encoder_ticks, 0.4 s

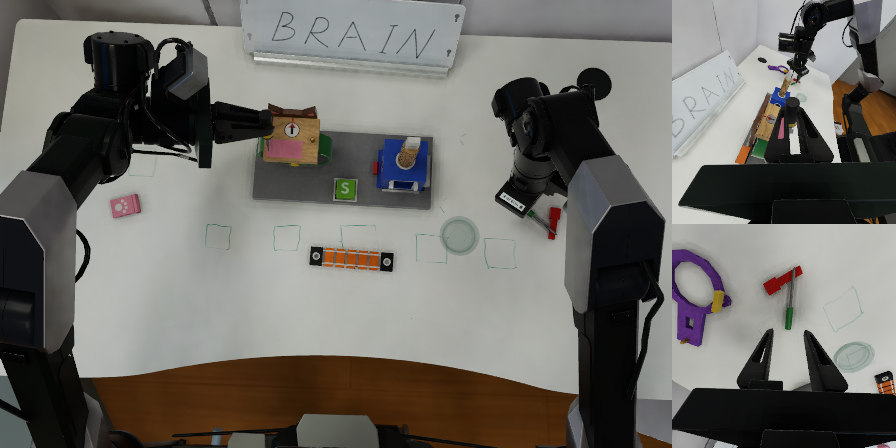R joints 12 144 -121 71 -11 141, 401 -278 47, -15 -21 -97, -79 61 -1, 44. L joints -7 126 -92 10 -70 29, 444 116 231, 9 -96 -25, -93 -17 33, 16. Camera 195 14 951, 17 1 -99, 3 -100 0
2182,3691,676,2855,1926,3652,44,1969,3476,1007,2165,1249,2382,16

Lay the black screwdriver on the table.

2182,3691,676,2855,1926,3652,45,1953,3531,952,2130,1204,2512,0
